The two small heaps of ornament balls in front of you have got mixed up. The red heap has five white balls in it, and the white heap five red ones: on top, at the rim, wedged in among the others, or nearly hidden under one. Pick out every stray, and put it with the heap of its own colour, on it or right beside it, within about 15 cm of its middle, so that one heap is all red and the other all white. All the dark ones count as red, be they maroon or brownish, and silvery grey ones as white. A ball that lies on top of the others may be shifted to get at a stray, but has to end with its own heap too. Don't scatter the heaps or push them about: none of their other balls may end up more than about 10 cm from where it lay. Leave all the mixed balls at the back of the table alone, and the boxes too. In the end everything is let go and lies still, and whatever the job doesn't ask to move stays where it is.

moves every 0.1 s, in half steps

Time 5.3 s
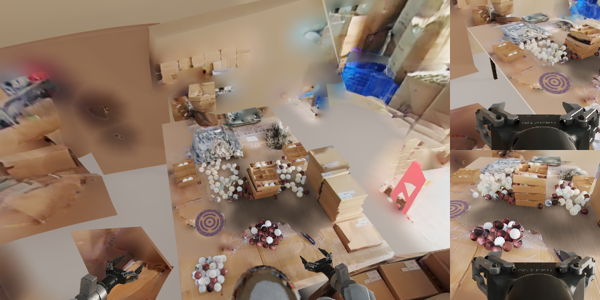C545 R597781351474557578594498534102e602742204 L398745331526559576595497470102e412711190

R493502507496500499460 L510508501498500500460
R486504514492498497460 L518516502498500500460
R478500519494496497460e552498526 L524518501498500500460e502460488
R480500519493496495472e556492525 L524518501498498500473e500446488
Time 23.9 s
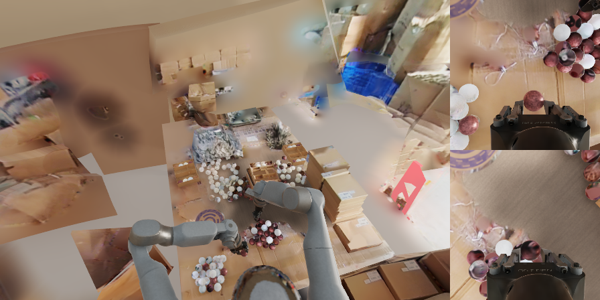C545 R542812409500600500554500584036e569671354 L520809356530596502595470513036e415702333

R497502504500494500490 L529502508500498496490
R497502506500494500490 L529502508499498494490
R497504506500494500490 L530500510
R497504506500494500490e506512503 L528502511498498496490
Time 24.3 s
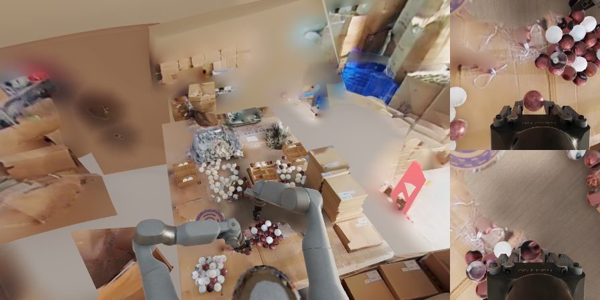C545 R541812410500600501550499587036e568672354 L525810358532595502594468514036e418704335

R499504504498494500490e508512503 L532502510498498496490
R494504503498494502490 L529504508500498496490
R497504506500494500490 L529502508500498496490
R497504504500494500490 L527502509500498496490
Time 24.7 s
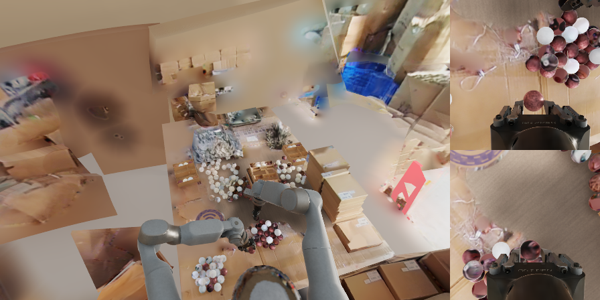C545 R540813412500600500545500589036e569674354 L531810360535594503593465515036e422707336

R497504504500494500490 L528502511499498494490
R500504502500494500490 L525502509
R498504502e508510503 L523504507
R500504502500496500490e510512503 L523502505500498496490
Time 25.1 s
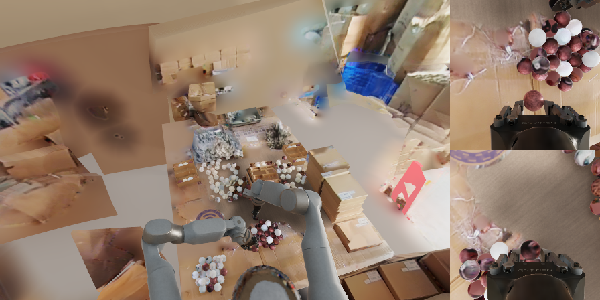C545 R540814412500600500542500591036e568675355 L535811362537593503592463516036e424709337

R496504502 L519502504
R498502502500498500490 L515502504
R498504500 L517504504
R498504500 L515506504498500496490
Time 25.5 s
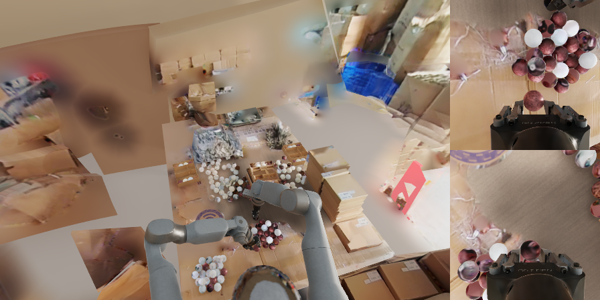C545 R540815413500600500541500591036e569676355 L538812363538593503591462517036e426710338

R500506500498498500490 L512506502
R500504500 L510506503
R500504500e512508502 L512504500500498498490
R500504500e514508502 L512504500
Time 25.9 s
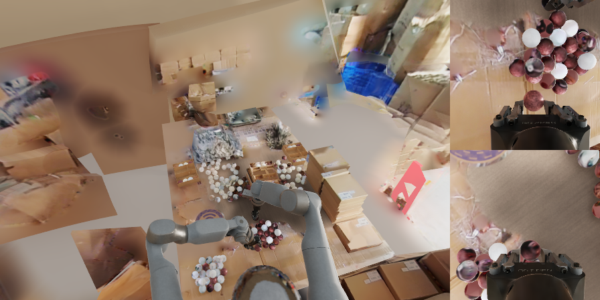C545 R540815413500600500539500592036e569678355 L540813364539592503591461517036e428711338

R498504500500500502490 L510506503
L510506503
R500502500 L508508501
R500504500 L510506499500500498490
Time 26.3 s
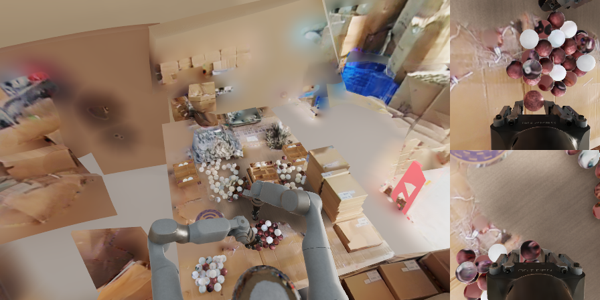C545 R539816413500600500539500592036e570679355 L541814365539592503590461517036e429711339

R500504500500498500490 L510506499
R500504502 L508508501
R500504500 L510508501498500498490
L508504499
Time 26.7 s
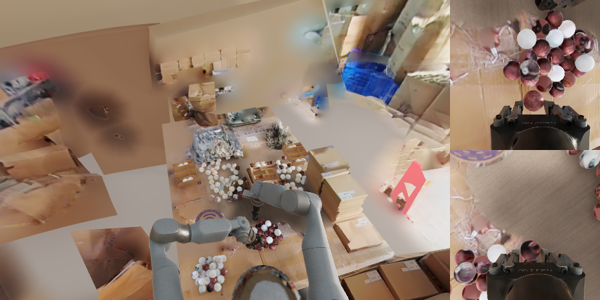C545 R539817413500600500538500592036e570679355 L543815365540592504590460517036e430711339

L504502498
L503500496
L503500496
L503500496
hold
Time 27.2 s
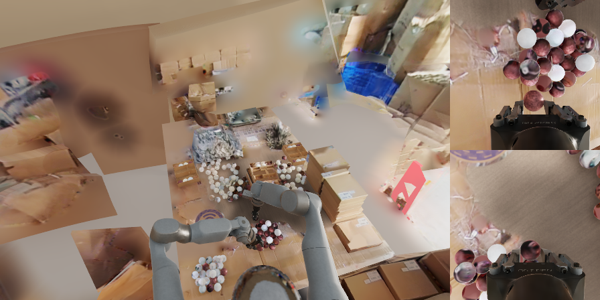C545 R540817413500600500538500592036e570679355 L543815365540592503590460517036e431712339

hold
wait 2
R500506500 L504506498
R500510500 L508512497
R500514498 L506516497
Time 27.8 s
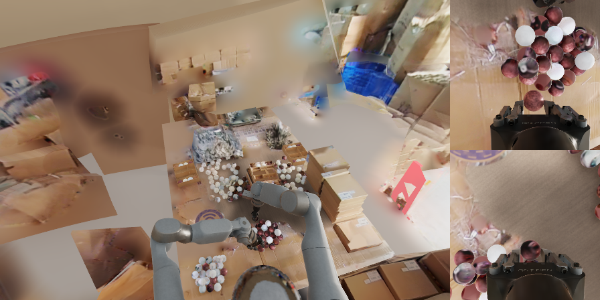C545 R539818413500600500538500592036e570680356 L544817364541591503590460517036e432712340

R502512500 L504514498
R502510500 L502514500
R502508502 L502512500
R500508502 L500512500
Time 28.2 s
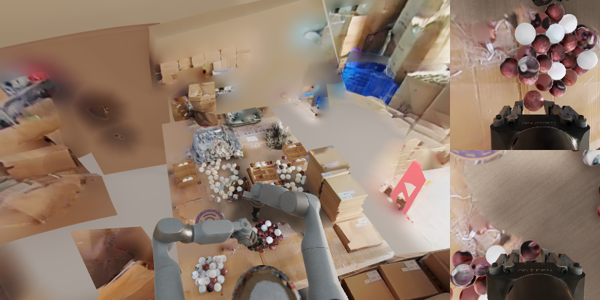C545 R540820413500600500538500592036e570682356 L545819364541591503590459517036e433712340

R500508500 L500512500
R500508500e510512501 L498512500
R500508500e510512501 L498512500
R498508500 L498512500
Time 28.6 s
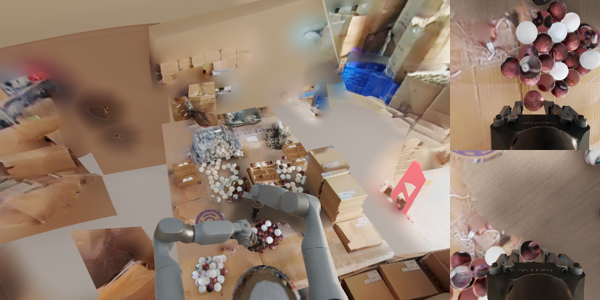C545 R539822413500600500538500593036e570684356 L545821364541591503590459517036e434712340

R502508502 L500510500
R502506502 L498510502
R500506500 L498512502
R500508502 L498512500
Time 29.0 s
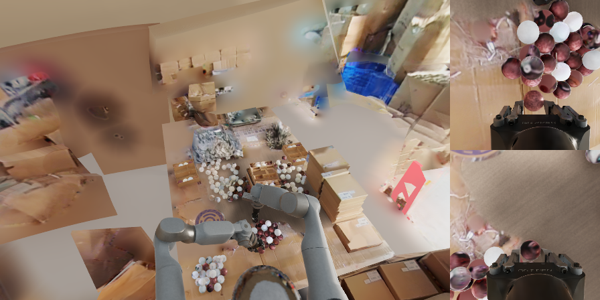C545 R540823413500600500538500592036e570685356 L545823364541591504590459516036e435712341

R500508500 L500512500
R500506500 L498510500
L498506500
hold
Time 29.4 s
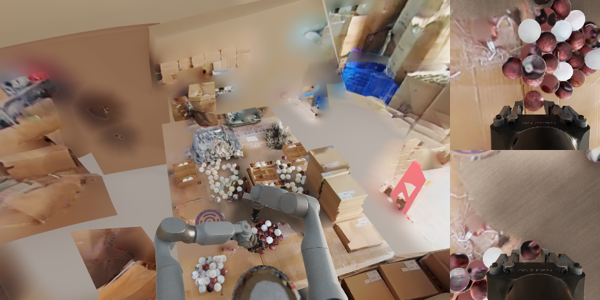C545 R540824413500600500538500592036e570686356 L545824364541591504590459516036e436712341

hold
hold
R500500500500500500514 L498502500500500500514
R498500500500500500510 L498500500500500500505
R498500500500500500507
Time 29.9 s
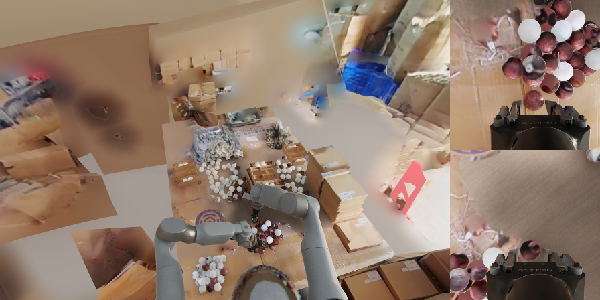C545 R540824413500600500538500592045e570685356 L545824364541591504590459516042e435712341

hold
R502488500 L494490499
R502478498 L488478498
R502470500 L486472498
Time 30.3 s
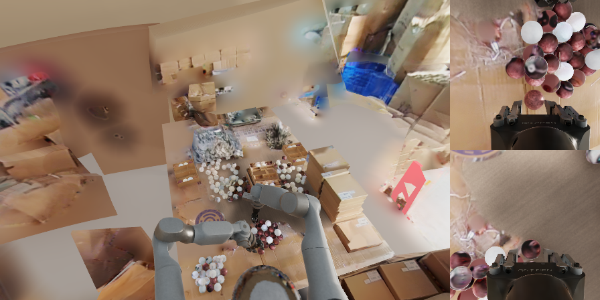C545 R540821413500600500538500593045e571684356 L543822363540591504590460517041e433711340

R506472499 L485474494500502502500
R508476497500506500500 L483478490500506504500
R507476495500508500500 L485478490502508502500
R507476495500506500500 L481478492502506502500
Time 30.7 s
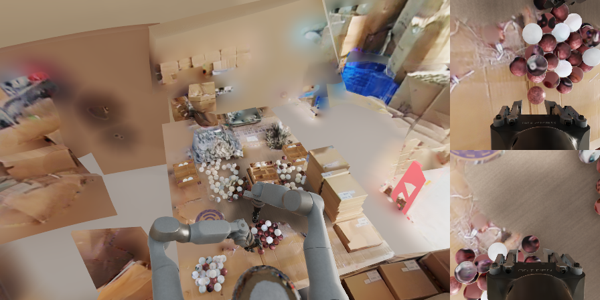C545 R541817412500600500541500591045e573679355 L540818362539592503591461513041e430708340

R506482497 L483486492
R507484495500510502500 L483490490500506504500
R511484491500514502500 L478492487501510508500
R515480490500514500500 L476490489503510508500
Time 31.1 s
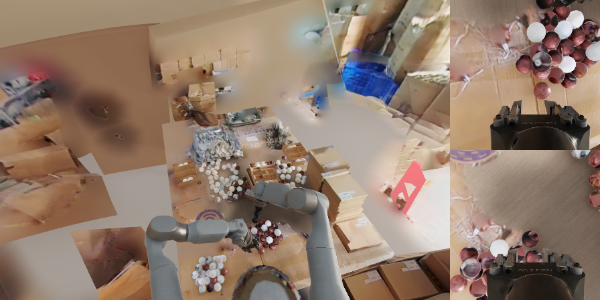C545 R543814411500600500547500588045e576676355 L536816360535593502593464509041e428705339

R511480491500514500500 L474490489503510506500
R507484493500512500500 L478492489500508504500
R511488491500512500500e495478495 L478494489501508506500
R513490488500514500500e493474495 L476496487501510506500
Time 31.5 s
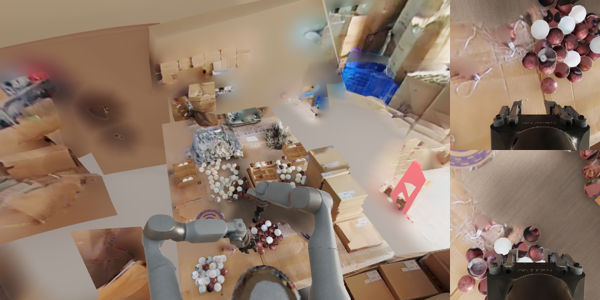C545 R544811409500600500556500583045e578673354 L531814358532595501595468503041e426702339

R523488489500512498500 L474498485503510506500
R521488487500512500500 L472498487503510506500
R517490490500512500500 L480498486501508506500
R515492488498512500500e495480495 L479498491501506506500
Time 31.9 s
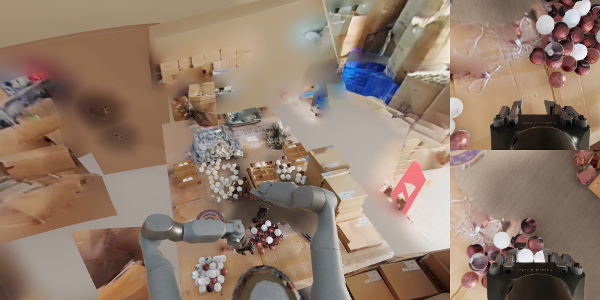C545 R547810406499600500564501577045e580669353 L526814355528596500596472497041e424699339

R515494488500514500500e491478495 L476500487501508506500
R523494489500514498500 L472500485503510506500
R520494485500514500500 L474500485503510506500
R517494490500510500500 L480498486501508506500e500480502
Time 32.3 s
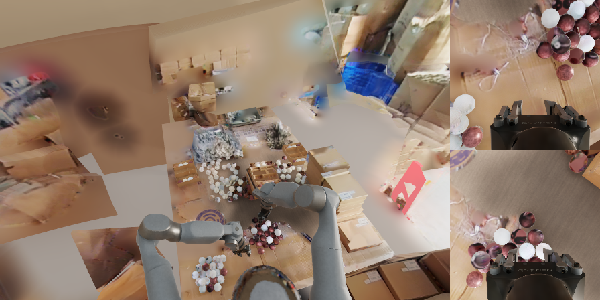C545 R551809404500600500570500571045e580666352 L521814353524597499597476491041e423697338

R517496488500510500500e497484494 L480498486501508506500e502478502
R519496488500514500500e495482495 L478498487503510506500
R525496487500514498500 L474500483503512506500
R519496488500514500500 L472500483501510506500
